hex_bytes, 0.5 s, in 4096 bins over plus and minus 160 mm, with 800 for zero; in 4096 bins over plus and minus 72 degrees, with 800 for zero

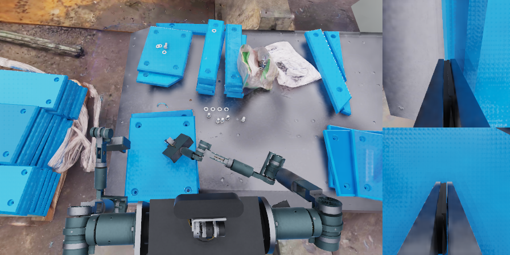R -128 1250 392, -58 66 48, 66 3 75, 0. L -374 1276 350, 21 98 -4, 98 -21 4, 0. Camera 1396, 0 93 36, 100 -1 0

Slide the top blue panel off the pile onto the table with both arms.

7E1814843800800800FFF7FF7DB8B78037FF800FFF
